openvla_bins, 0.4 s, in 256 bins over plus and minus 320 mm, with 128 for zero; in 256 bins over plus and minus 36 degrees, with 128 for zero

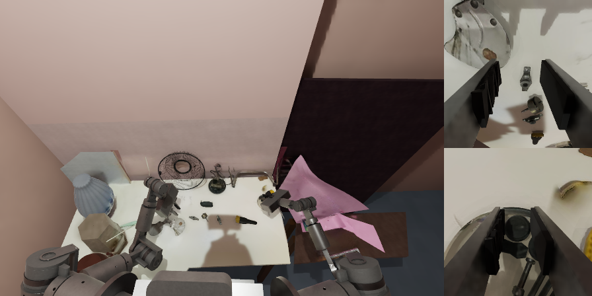R 259 311 1412, -44 4 90, 78 -47 40, 21. L -260 363 1284, 31 67 68, 24 -74 63, 32. Camera 1299, -1 -65 -76

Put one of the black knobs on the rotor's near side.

128 126 126 128 128 128 49 128 128 128 128 128 128 85
